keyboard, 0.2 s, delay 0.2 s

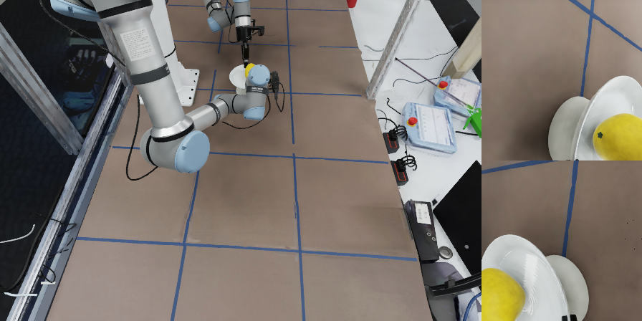R 42 906 1036, -7 77 64, 8 64 -76, 5. L 21 906 1208, 7 76 -64, 8 -64 -76, 4. Camera 986, 0 82 57, 100 1 0

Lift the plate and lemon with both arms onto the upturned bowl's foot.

R> f2 s1 x5 L> f2 s1 x4
